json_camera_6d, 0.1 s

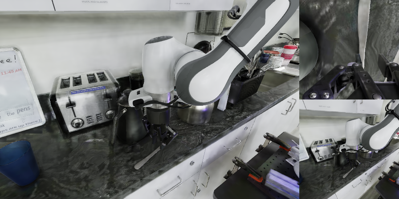R 32 156 515, 4 87 50, 71 32 -62, 33. Camera 583, -3 -87 -50
{"arm": {"position": [0.032, 0.156, 0.515], "rotation": [0.699, -0.379, 0.607, 0.715, 0.324, -0.620], "gripper": 0.033}}

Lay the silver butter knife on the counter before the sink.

{"arm": {"position": [0.031, 0.156, 0.518], "rotation": [0.697, -0.383, 0.606, 0.716, 0.325, -0.618], "gripper": 0.033}}
